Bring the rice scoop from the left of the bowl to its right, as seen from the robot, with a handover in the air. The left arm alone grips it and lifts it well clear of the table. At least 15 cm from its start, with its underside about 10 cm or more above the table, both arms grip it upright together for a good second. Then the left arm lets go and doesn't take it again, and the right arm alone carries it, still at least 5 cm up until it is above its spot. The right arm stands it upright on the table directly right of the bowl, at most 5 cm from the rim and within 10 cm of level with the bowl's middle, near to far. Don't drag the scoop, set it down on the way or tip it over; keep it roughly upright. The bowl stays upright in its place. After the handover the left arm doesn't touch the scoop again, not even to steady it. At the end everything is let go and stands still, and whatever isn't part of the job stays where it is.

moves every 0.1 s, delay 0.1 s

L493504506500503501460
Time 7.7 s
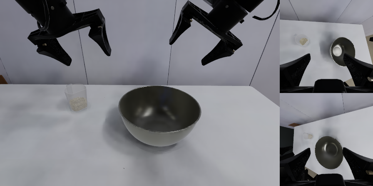C530 R528532347451580535586551504100 L465530335533583544594472483100

L485508511500506503460
L474513520501511505463
L468514526502514506482
L461516533503518507493
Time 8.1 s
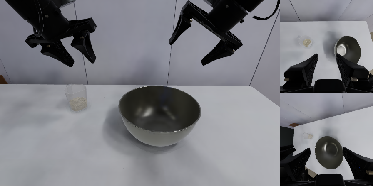C530 R528532347451580535586551504100 L457535340532586541594477475049

L457518537503520507500
L454521538504522507500
L453521539505522507500
L458524538505522507500
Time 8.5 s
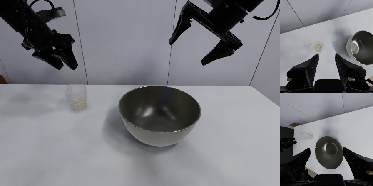C530 R528532347451580535586551504100 L440543353533587536588486454048

L464528538506521507500
L478530532505519506500
L490530527505516505500
L500523519504512503500
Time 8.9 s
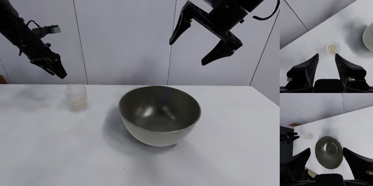C530 R528532347451580535586551504100 L429555364532589533577495436048

L505515514504509501500
L505505510504505500500
L505498508504502499500
L505494507503500499500
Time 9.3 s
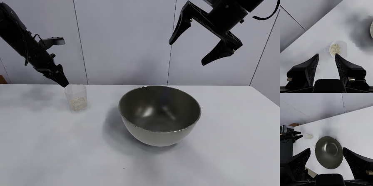C530 R528532347451580535586551504100 L429561366533589531572497430048

L505493506503500499500
L505493506503500499500
L504494505
L503495505
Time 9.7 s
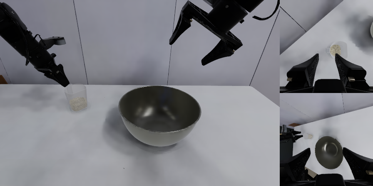C530 R528532347451580535586551504100 L430560367534589532572498430048

L502496503
L501497502
L501498501
hold
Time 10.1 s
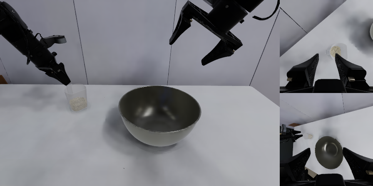C530 R528532347451580535586551504100 L431559368534588533572498430048

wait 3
L503505500
L506511500
L509518502
L510525501
L509527501497500499500
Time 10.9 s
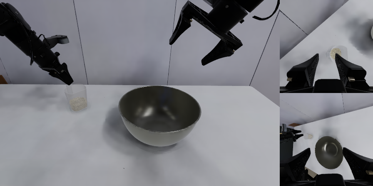C530 R528532347451580535586551504100 L433562370534587535572500430048

L507526501497500499500
L505521502
L504516503
L502510502500499500460
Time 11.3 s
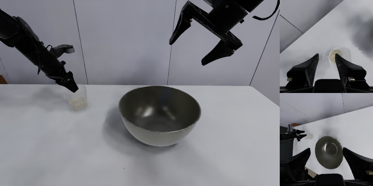C530 R528532347451580535586551504100 L435568370535588533571498430048

L501506501500499500460
L500504500499500500467
L500505498499500500477
L500505498499500500477
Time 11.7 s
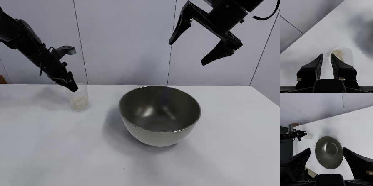C530 R528532347451580535586551504100 L435569371535588534572498430024

L500504498499500500477
L500504498
L500504498
L500504498
L500504498
L500504498
L500504498
L500503498
L500503498
R498500496506499494500 L500493498
R497501491512499488500 L500482498
R495499488519497484500 L500463499499502500490
R496495489522496484500 L500444500499503501490
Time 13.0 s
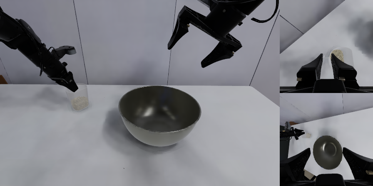C530 R527534343459582541591541510100 L436568370535588532572497430024

R496494490524494486500 L505426498501504501490
R495493490525493487500 L510418496502504501490
R494493489525490490500 L524426485502504500490
R493492489525489492500 L536436476501504500490
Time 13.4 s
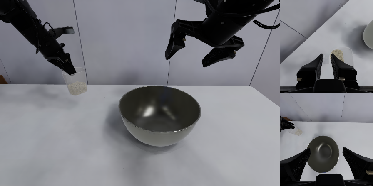C530 R526534338467574559594519528100 L441546369536588529568496427024

R491491488525486494500 L547454468501504501490
R490491487525484496500 L552466465501504501490
R489491485524482498500 L553477462501503501490
R488491483522480500500 L553481464502503500490
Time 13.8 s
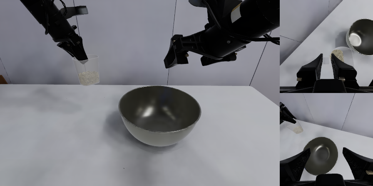C530 R524535333460560569588505547100 L459539357537589525563495422024

R486491482520478502500 L553480466503502500490
R486491480517476504500 L553479467504502500490
R486492478512474506500 L553479467504502500490
R485493476509473506500 L553480467504502500490
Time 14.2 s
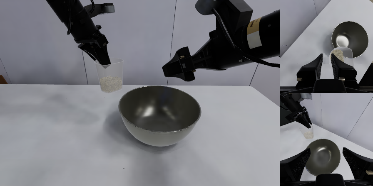C530 R521534329443548567575498566100 L475537346538590523559496420024

R486494475504472506500 L548481471504501499490
R487495475501472505500 L543481474504501499490
R489499478497475504500 L531481482504500499490
R490499482496478502500 L523482488503500499490
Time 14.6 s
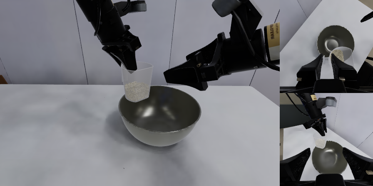C530 R517533321423543548552499585100 L491536335537590522556496417024

R494497490498486502500 L512481496504499498490
R497497495499493501500 L505482502504498498490
R499497500 L500484504504498498490
R500497502 L499484505504499498490
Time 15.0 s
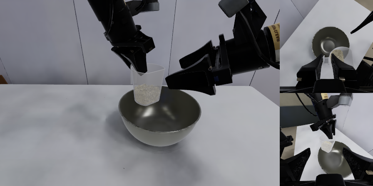C530 R515533318418543537542502591100 L494536333537590522556496417024

R500497502 L500484505504499498490
R500497502 L499483505504499498490
R500497502 L500485504504499498490
R500498502 L499488503503499499490
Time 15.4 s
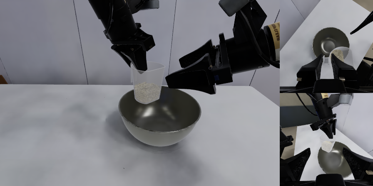C530 R515533319418543537542502591100 L494533334538589524556498417024

L499494502
L500498502
hold
hold
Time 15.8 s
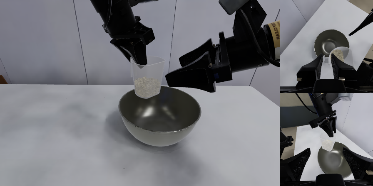C530 R515533319418543537542502591100 L494531335539589526557499418024

hold
hold
R495505503
R490511507
R484515512
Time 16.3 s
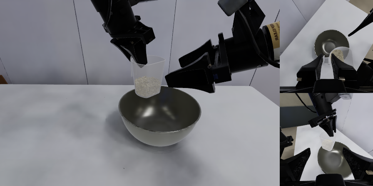C530 R515534320417543536542503591100 L494531335539589526557499418024

R479518515
R477517516
R475516516
R477513513
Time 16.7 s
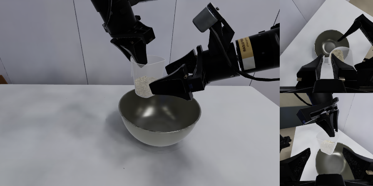C530 R507540324417543536541504591100 L494531335539589526557499418024

R479511512
R484508509
R487506507
R493504504501501500460
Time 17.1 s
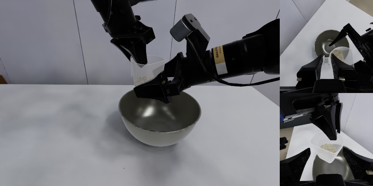C530 R501543327417543536542504591100 L494531335539589526557499418024

R496502502501501500460
R498501501501501500466
R499500500501500499485
R499500499501500499491
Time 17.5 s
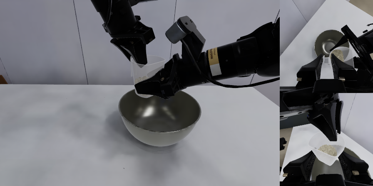C530 R501544328417542537543503590062 L494531335539589526557499418024

R499500499501500499491
R499500499501500499491
hold
hold
hold
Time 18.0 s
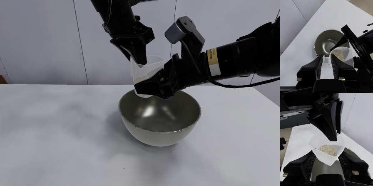C530 R500544328418542538543503590062 L494531335538589526557499418024

hold
hold
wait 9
L500500500500500500525
L500500500500500500525
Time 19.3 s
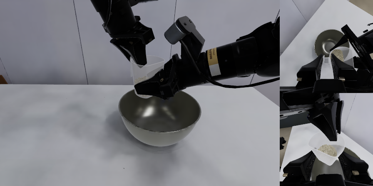C530 R500544328418543538543502590062 L494531335538589525557499418028

L500500500500500500520
hold
R501500502
hold
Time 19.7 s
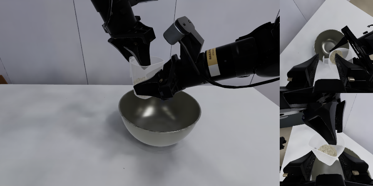C530 R500544327418543537542502591062 L494531334538589525558498418048

hold
L494487496
L488473493
L478461484504498495500
L469453477508495491500
R508500502499501500490 L461463470511493487500
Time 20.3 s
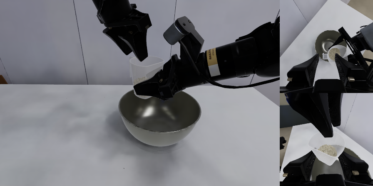C530 R500544327418543537542502591062 L489522330541586529559499419048

R515500503499502500490 L458475466512493486500
R528501505499504500490 L459485466511493487540
R536501505499504500490 L462488468511493488540
R546501507499505499490 L471490476509495490537
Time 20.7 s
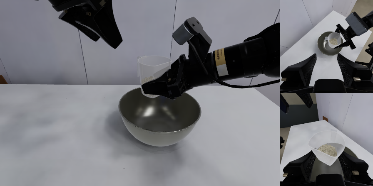C530 R510545330420543541547502588061 L474516317551574544565500424087

R553501507499506499490 L478493483507496493518
R560502508498507499490 L488496491504498496507
R563502508498508499490 L493498495502499498500
R563505508498508499490 L496499498
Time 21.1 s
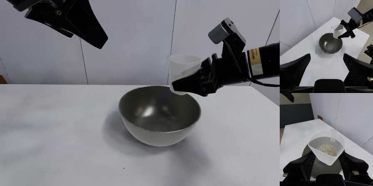C530 R530545335425544549555502583061 L471515313554570548567500425099

R563507508498507499490 L497499499
R551525506498507499490 L497499499
R539542504497507499490 L497499499
R521553502498505498490 L498500499
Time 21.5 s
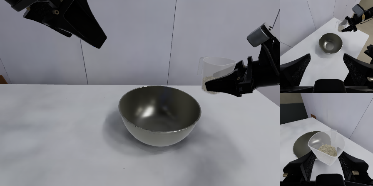C530 R546551337429546554562503579061 L470514313554569548567500426099

R509556500499504499490
R502549499
R500542499
R499530499
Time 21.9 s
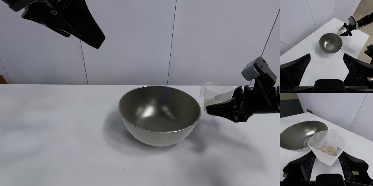C530 R548568337432547556564503576061 L470514313554569548567500426099

R499522498
R498512497
R498506497
R498503497
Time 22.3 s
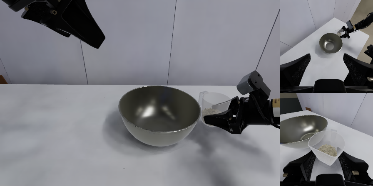C530 R548573337432547556565503576061 L470514313554569548567500426099

R498502497
R498502497
R498502497
R499502498
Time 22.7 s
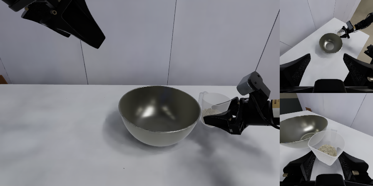C530 R548573337432547556564503576061 L470514313554569548567500426099

hold
hold
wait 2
R500503500
R500506499
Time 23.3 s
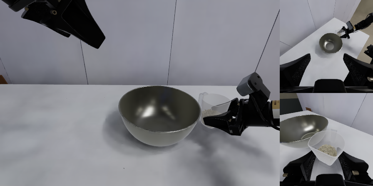C530 R548574336431547556564504576061 L470514313554569548567500426099

R500505500
R500505500
R501506500
R501505500
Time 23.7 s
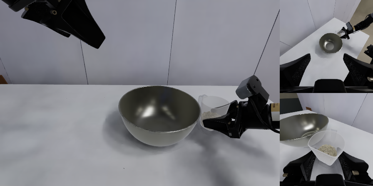C530 R548576336431547555564504577061 L470514313554569548567500426099

R501506501
R501506501
R501505501
R502505501
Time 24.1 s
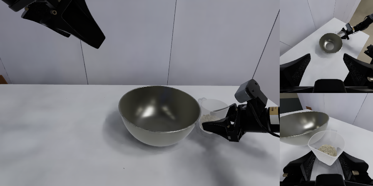C530 R548578336431547555564504577061 L470514313554569548567500426099

R502506502
R502504502
R502505502
R503505503
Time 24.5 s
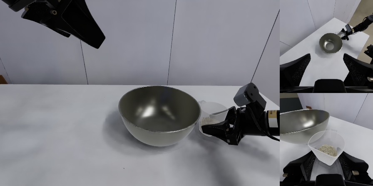C530 R547580335431547555564505577061 L470514313554569548567500426099

R503504503
R503505503
R503508503
R500500500500500500490
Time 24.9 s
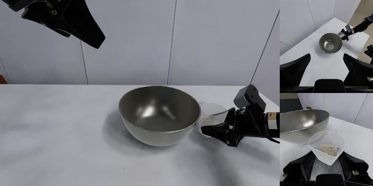C530 R547581335430545556564504577061 L470514313554569548567500426099

R500500500
hold
hold
R501501500500500499529
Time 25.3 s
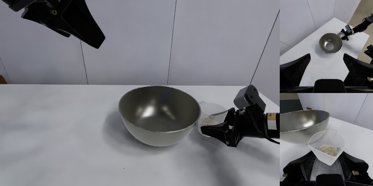C530 R547581335430545556564504577065 L470514313554569548567500426099

R501501500500500499529
R501501500500500499520
hold
hold
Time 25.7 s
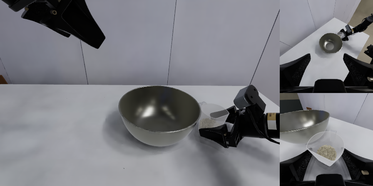C530 R547581335430545556564504577088 L470514313554569548567500426099

hold
hold
R504490497500500500512
R508480494500500500512
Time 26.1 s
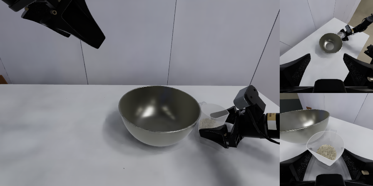C530 R548580335431545556564503577093 L470514313554569548567500426099

R513468489500502501506
R516462485499503501500
R518458486499510501500
R519456489499518500500
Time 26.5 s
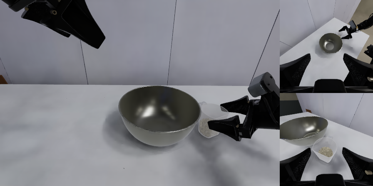C530 R552568332433545559567503574097 L470514313554569548567500426099

R519459493499522501500
R520461498499523501500
R516470500499519501500
R512479501498514501500
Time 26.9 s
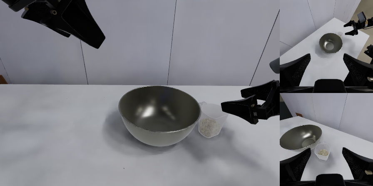C530 R558554330449545573583501556097 L470514313554569548567500426099

R506489500498508501500
R503496500499504501500
hold
hold
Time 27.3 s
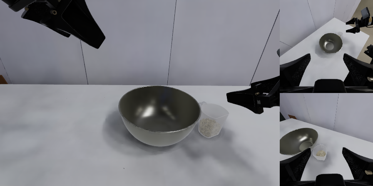C530 R560551330454546576586502551097 L470514313554569548567500426099

hold
hold
hold
hold
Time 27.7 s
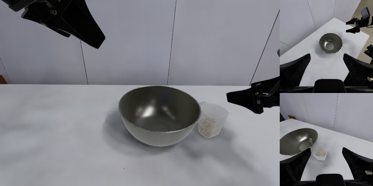C530 R560551330454545576586503550097 L470514313554569548567500426099

hold
hold
hold
hold
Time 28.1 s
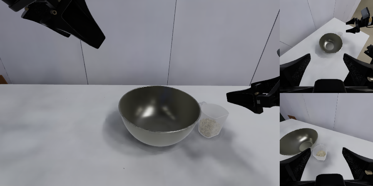C530 R560551330454545576586503550097 L470514313554569548567500426099

hold
hold
hold
hold
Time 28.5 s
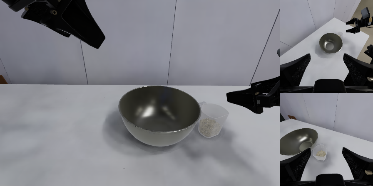C530 R560551330454545576586503550097 L470514313554569548567500426099

done
